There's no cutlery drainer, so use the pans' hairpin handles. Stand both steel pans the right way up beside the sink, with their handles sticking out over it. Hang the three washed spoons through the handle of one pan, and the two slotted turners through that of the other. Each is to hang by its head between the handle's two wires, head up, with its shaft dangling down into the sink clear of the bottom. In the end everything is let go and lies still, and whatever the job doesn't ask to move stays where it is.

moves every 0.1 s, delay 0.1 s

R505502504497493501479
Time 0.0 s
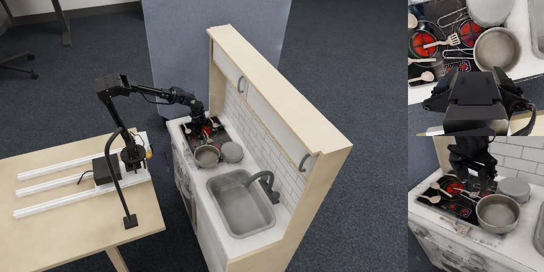C545 R495690442515599501487501599056

R512501508495488501479
R512502507493485503489
R512500508492483502500
R511501508492483502500
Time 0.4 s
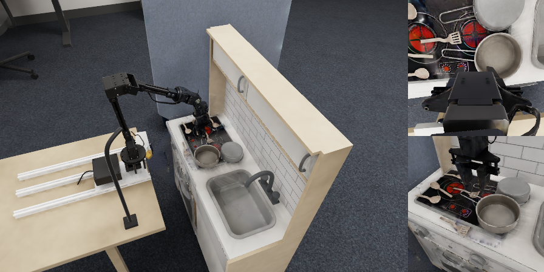C545 R498693444509599494468509594036

R511502508493483502500
R510502508493483502500
R510502508492484502500
R510503508492483502500
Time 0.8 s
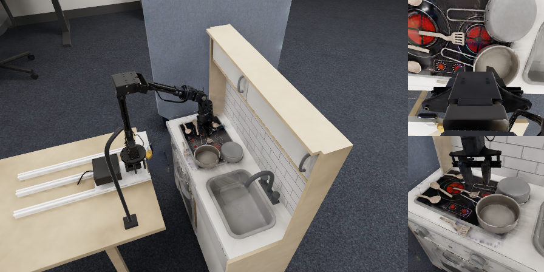C545 R500695446506599485446516582036

R510503508493483502500
R510502508493484502500
R511502508493483502500
R510503508493483502500
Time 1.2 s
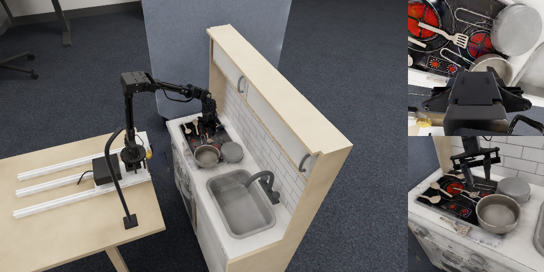C545 R503697448505597476426520564036

R510503507492484502500
R510502508492483502500
R510502509493483502500
R510503509493484502500
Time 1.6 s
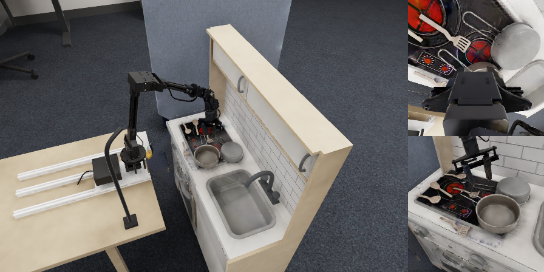C545 R505700450507594466412521542036

R510502508493484501500
R510502508493483502500
R510502508493483502500
R510502509493483502500
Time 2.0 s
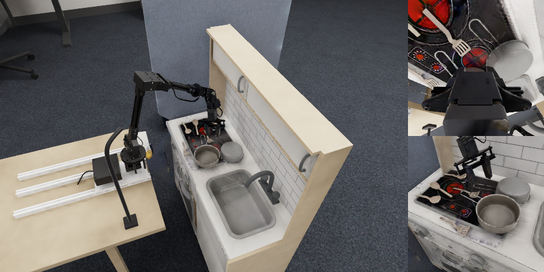C545 R508702452511590458403519516036

R510502509493483502500
R510502509493484502500
R510502509492484502500
R510503508493483502500
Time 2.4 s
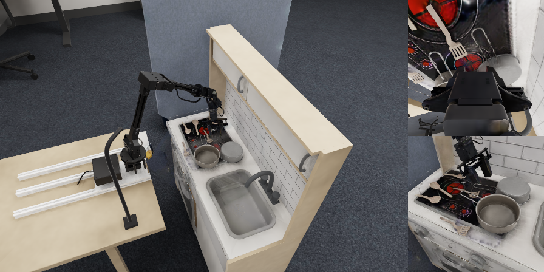C545 R511704453516586451401514491036

R509503508493483502500
R509503508493483502500
R508503508494484502500
R506501506497490500500
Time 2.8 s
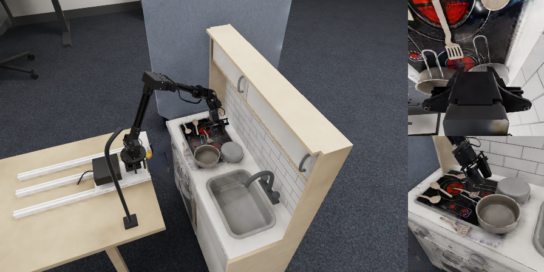C545 R513707454522581446406504467036

R505501506498493499500
R506502505498492500500
R506504505498491500500
R506504504498491500500
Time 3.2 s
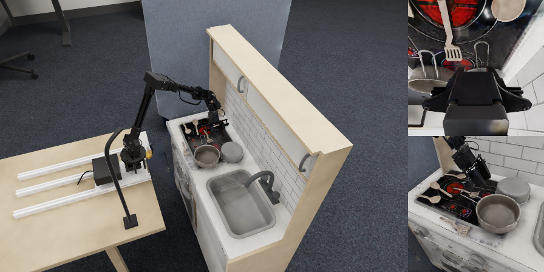C545 R514708454526579445410500457036

R504502504499494500500
R502499504
R502498503
R503497503
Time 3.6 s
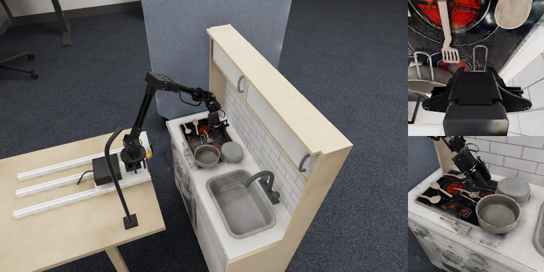C545 R514710454527579445412498453036

R503497503
R503497503
R502497503
R501498502
R501499501
hold
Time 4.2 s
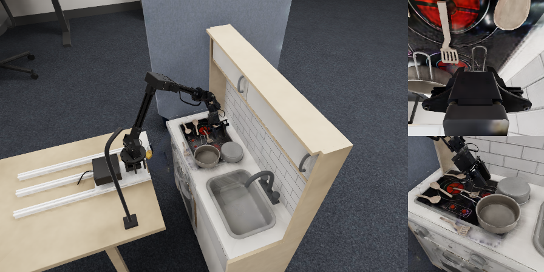C545 R515710455529579445412499452036

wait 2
R502504500502501500500
R504507500505502501500
R503505499504503501500
R500506498
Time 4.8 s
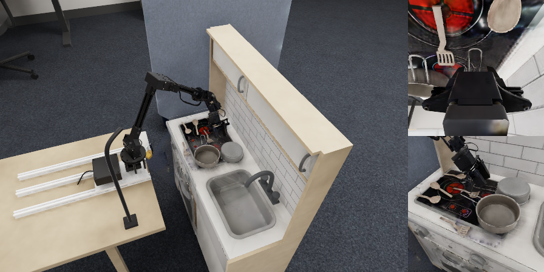C545 R515710456530580449413502451036

R500508497
R499510496
R499510495499502501500
R499510495
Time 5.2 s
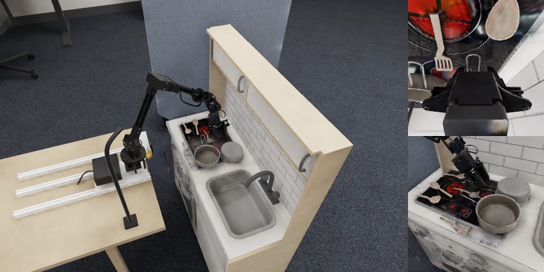C545 R515713457530581449413501450036

R499508495
R499504495
R499504496
R500503496
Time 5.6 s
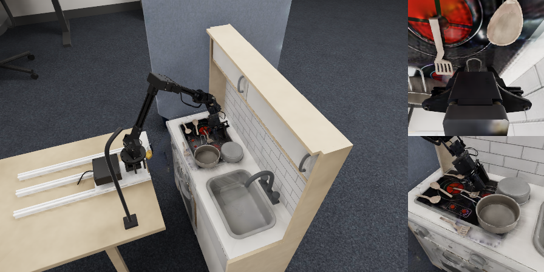C545 R515714457530581449413501451035

R500503496
R500503496
R500503497
R500502498
R500502497
R500501498
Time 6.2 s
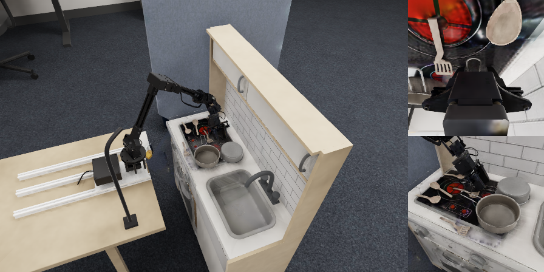C545 R516714457530581449413502451035

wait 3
R500501499499500500464
R500501500500500500464
R499501501500500500480
R499501501500499500480
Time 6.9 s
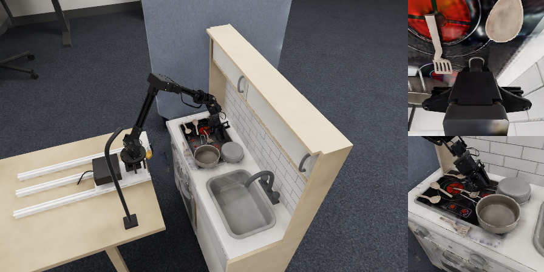C545 R516714456529581449412501452020

R500500501500499500480
R504489496502501499490
R509477490504502498490
R512474489510504495490
R512476492515506493490
R509477494517505493490
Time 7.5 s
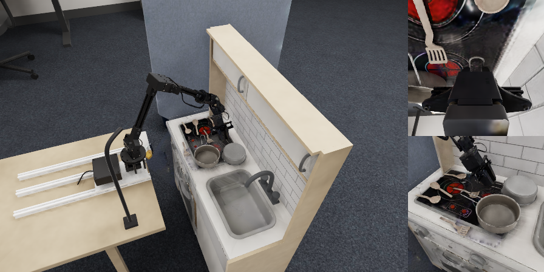C545 R520709453530585457409511459020

R508478494517505493490
R508477492517504493490
R508477491518503493490
R506476490518503494490
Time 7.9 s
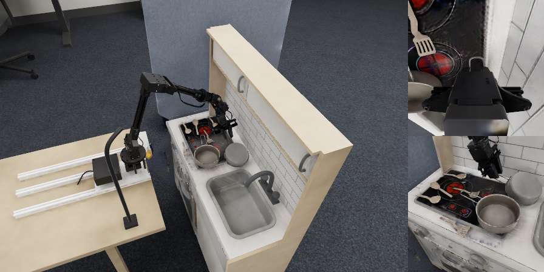C545 R523704451535591478408528471020

R505477490517502494490
R504479490517502495490
R502479489518502496490
R502480489518501496490
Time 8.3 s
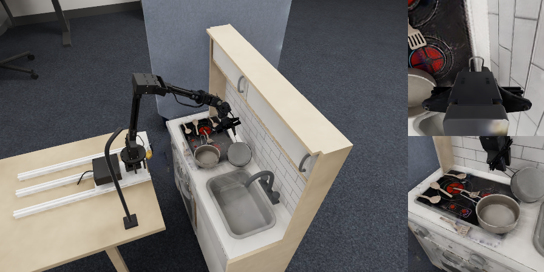C545 R525697448539592502409539484020

R501481489518501496490
R499481489518501496490
R498482488518501497490
R497483489518500498490
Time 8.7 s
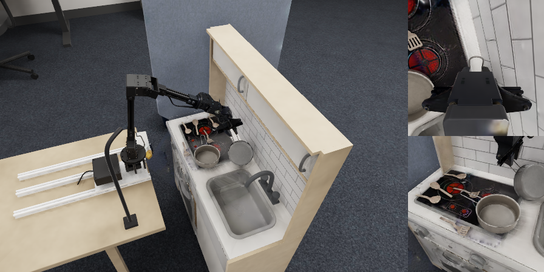C545 R526691444543586526411545498020

R497484489518499499490
R496485489518499500490
R496486490518499499490
R496487490518498500490
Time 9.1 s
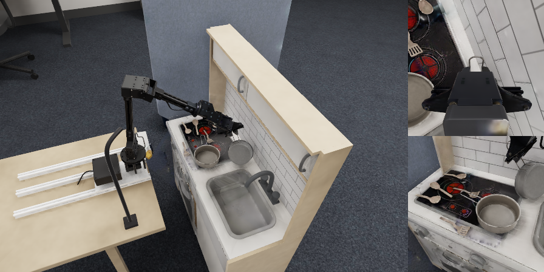C545 R525686441543576549411543511020

R496488491518498500490
R498489490518498500490
R498491491518498501490
R499492491518498501490
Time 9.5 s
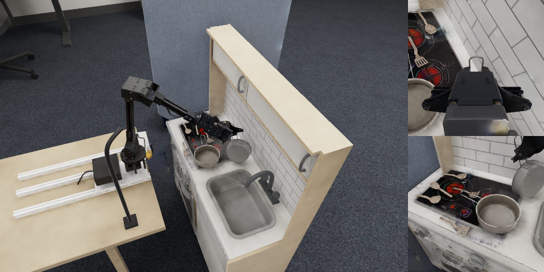C545 R524683437540561568409536521020

R499492492518498501490
R500494492518498502490
R502494492518498502490
R503494493518498502490
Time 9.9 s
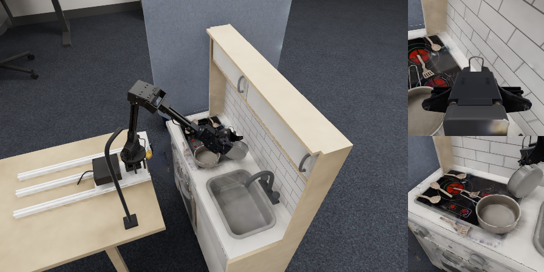C545 R523682433536543583407521529020

R503494492518498502490
R504493492517499502490
R505493492517499503490
R505494494513499502490
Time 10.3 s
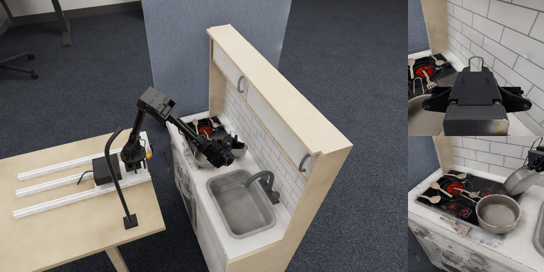C545 R524681430533523592406507532020

R505497494508500500490
R505495496506499499490
R505495496505499499490
R505495495505499499490
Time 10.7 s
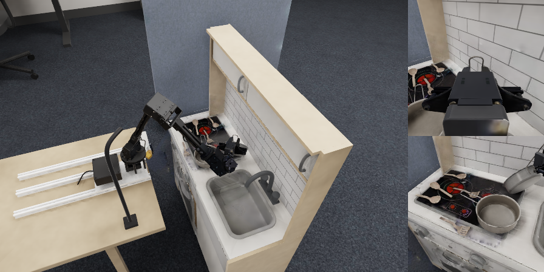C545 R526683428533516593406500533020

R503495496505499499490
R502494499503499498490
R501493500
R501493501
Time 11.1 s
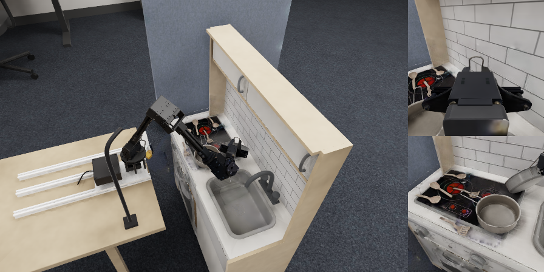C545 R527683426533512594406497534020

R501493501500499497490
R501493501500499497490
R500492501500499497490
R500493501
R500496501
R500497501
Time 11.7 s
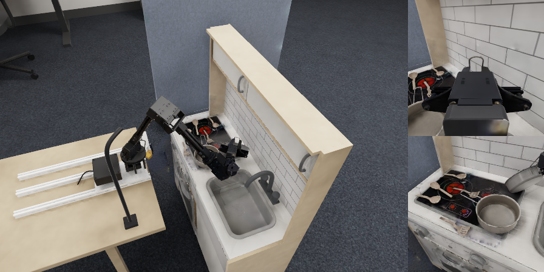C545 R527683426533512594406498533020

R500498501
R500498501
hold
R501503503499499499506
R503509505
R500510496
R496510487
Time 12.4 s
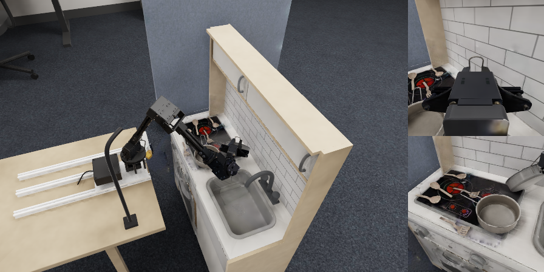C545 R528683426533511594406499533021

R494512483
R494513479
R494517477
R493521477
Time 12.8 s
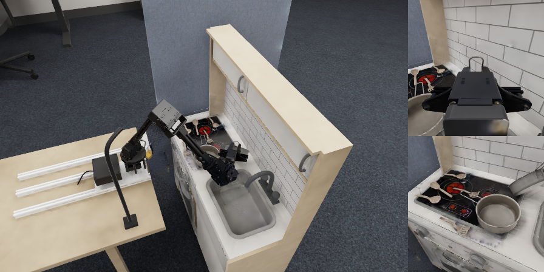C545 R526684420532508594405500532021

R494525478
R494527479
R494528482498500502500
R494527487498499502500
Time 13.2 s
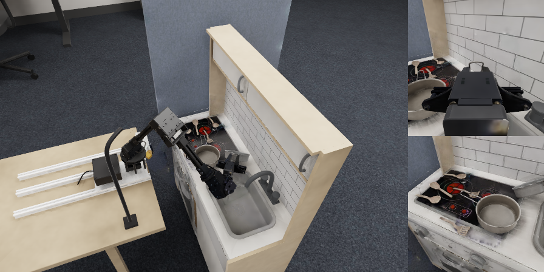C545 R524690412533509594406501533021

R495522492499499503500
R496519494
R496517495
R496516496
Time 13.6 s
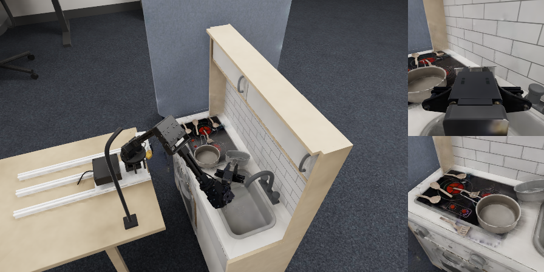C545 R523696408533509594406500534021

R497514497
R497514497
R497514497
R497514497
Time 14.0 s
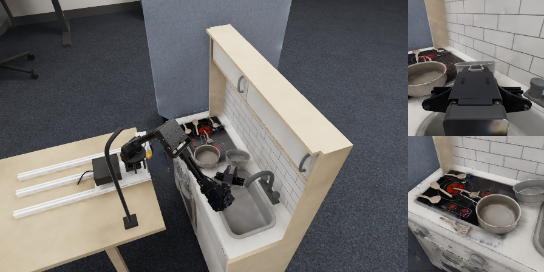C545 R523699407533509594406500533021

R496514497
R497511498
R497508499
R497507500
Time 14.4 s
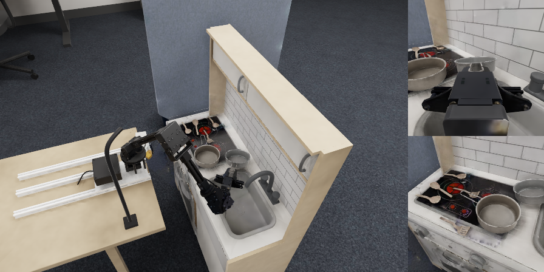C545 R523700407533509594406500533021

R497507500
R497507500
R498506500
R498505500
R499504500
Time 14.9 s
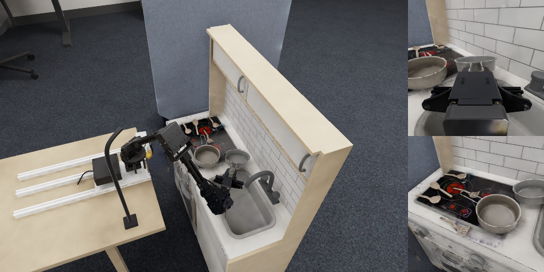C545 R522701407532510594405500532021

R499503500
hold
hold
hold
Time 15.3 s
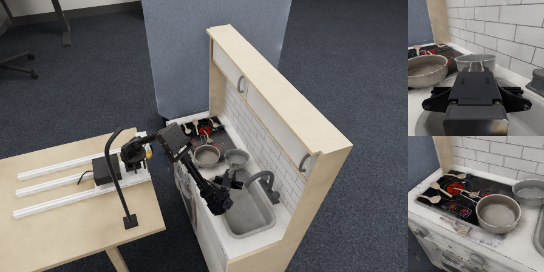C545 R522702407532510594405499532021

hold
hold
R500500500500500500523
R501499500500500500523
R501498500501500500513
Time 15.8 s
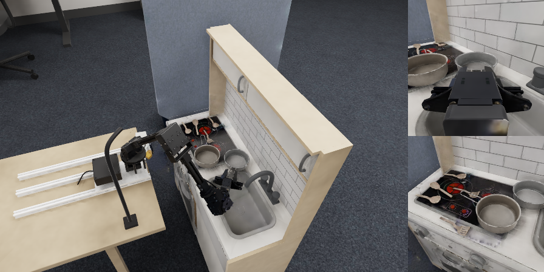C545 R522703407532511594405499532041

hold
hold
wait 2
R498495503496499501500
R495490507491498501500
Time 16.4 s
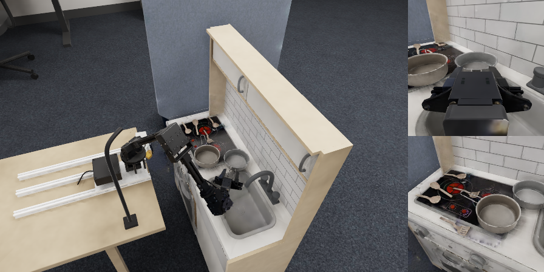C545 R522703406531512594405499532042

R494490511486496502500
R493493514484495503500
R492497518483494503500
R491497521483494504500
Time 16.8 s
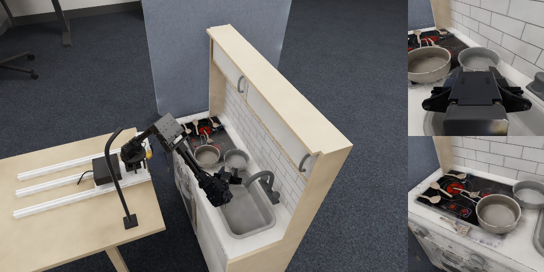C545 R520700409528531591404505528042

R489496522483494504500
R488495523483494503500
R488496524483494503500
R487496525483494503500
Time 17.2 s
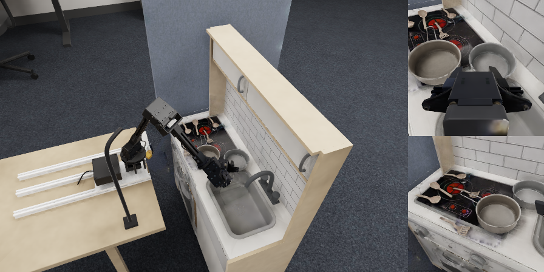C545 R516700417518557580402506518042

R486496526483494502500
R485495526483494502500
R485496526483494502500
R485496526483493501500
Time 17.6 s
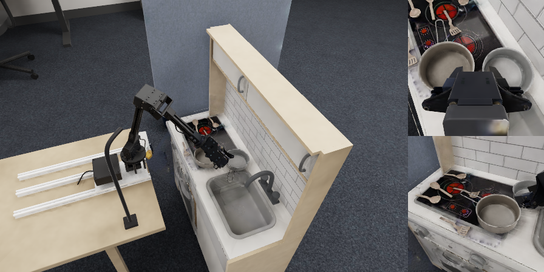C545 R511699426511576564401507509042

R484497526483493501500
R484497526483494501500
R484498526483493501500
R485499525483493501500
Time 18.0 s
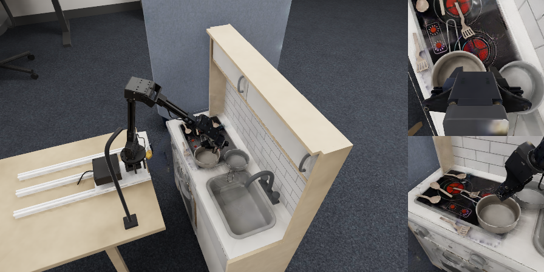C545 R506699435505591542400506499042

R485501524484493500500
R485503523484493500500
R486504521484493500500
R488506517485494500500
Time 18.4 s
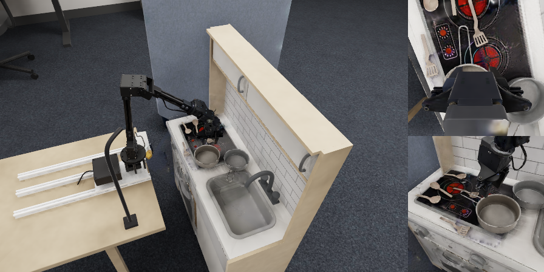C545 R501700443502598519401504490042

R491504512490496500500
R493506509494497500500
R494508506495498500500
R494509505495498501500
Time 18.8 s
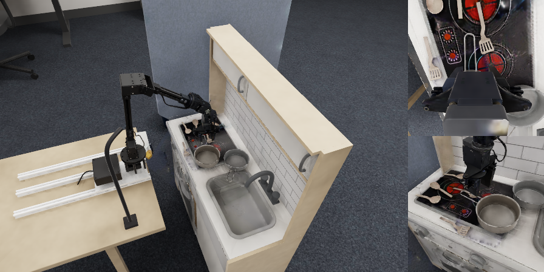C545 R500701446503600508401504485042

R494509504495498501500
R494509504496498501500
R494509504496499501500
R494509503496499501500
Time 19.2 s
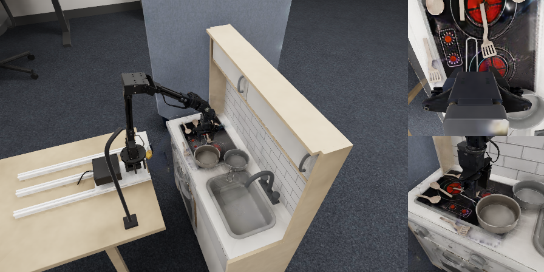C545 R499704448503600502401504484042

R495506502497499501500
R496504501
R497503500
R497502500
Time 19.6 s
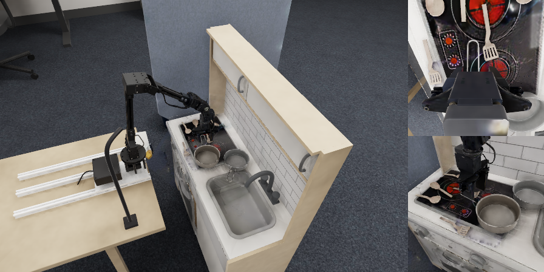C545 R498705448503600500402503483042

R497502500
R497502500
R498502500
R498502500
hold
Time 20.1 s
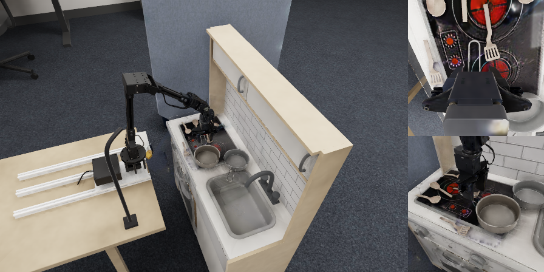C545 R498705448502600500402502483042

hold
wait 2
R500504500
R500507501
R499508501501500501500
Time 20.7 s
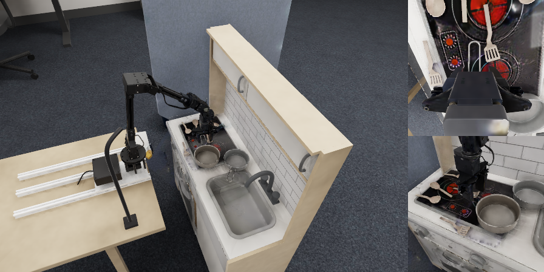C545 R498706449503600500402503483042

R499506501
R499506500
R499507501
R499507501
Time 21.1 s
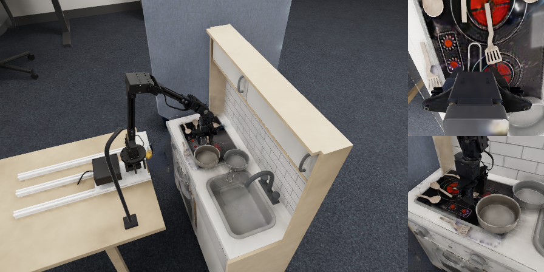C545 R498709449503600500402503483042

R499505500
hold
hold
hold
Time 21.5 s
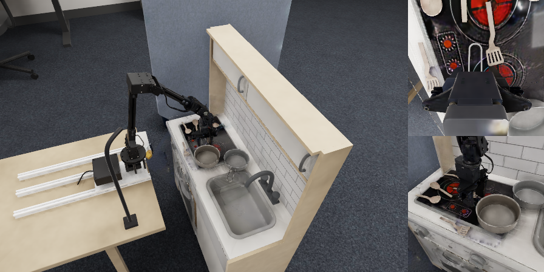C545 R497710448503600500402502483042

hold
R500500501500500501460
R500500501500500501460
R500500500500500500473
R500499500500500500480
